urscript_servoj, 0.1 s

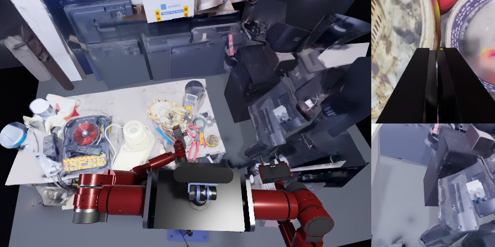R joints 51 -91 78 117 -50 -14 -153, 286 -433 261, 93 2 -36, 13 -95 29, 78. L joints -102 -116 145 -50 43 62 -3, 505 94 86, 63 0 -77, -73 -33 -60, 1. Camera -85 47 1392, 46 1 -89, 3 -100 1
servoj([0.8905, -1.5828, 1.3571, 2.0428, -0.8780, -0.2413, -2.6781]) # right
rq_move(1) # right
servoj([-1.7746, -2.0268, 2.5344, -0.8737, 0.7526, 1.0830, -0.0547]) # left
rq_move(251) # left

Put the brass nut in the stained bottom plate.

rq_move(3) # right
servoj([-1.7872, -2.0135, 2.5122, -0.9140, 0.7116, 1.0701, -0.0226]) # left
rq_move(255) # left
